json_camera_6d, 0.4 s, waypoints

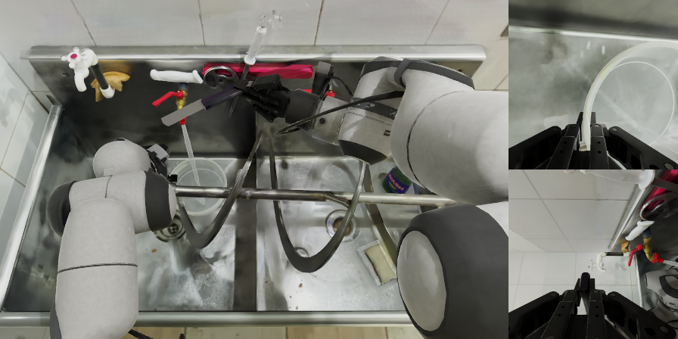R -28 -174 765, -91 -37 20, 1 47 88, 15. L -315 63 1326, 22 35 91, 98 -9 -20, 13. Camera 1250, 0 -47 -88
{"right": {"position": [-0.028, -0.174, 0.765], "rotation": [0.419, -0.803, 0.424, 0.007, 0.470, 0.882], "gripper": 0.015}, "left": {"position": [-0.315, 0.063, 1.326], "rotation": [-0.007, -0.934, 0.358, 0.975, -0.086, -0.204], "gripper": 0.013}}

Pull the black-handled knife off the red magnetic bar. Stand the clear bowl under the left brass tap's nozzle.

{"right": {"position": [-0.030, -0.176, 0.765], "rotation": [0.416, -0.804, 0.424, -0.003, 0.465, 0.885], "gripper": 0.000}, "left": {"position": [-0.315, 0.063, 1.326], "rotation": [-0.008, -0.934, 0.358, 0.975, -0.086, -0.204], "gripper": 0.000}}
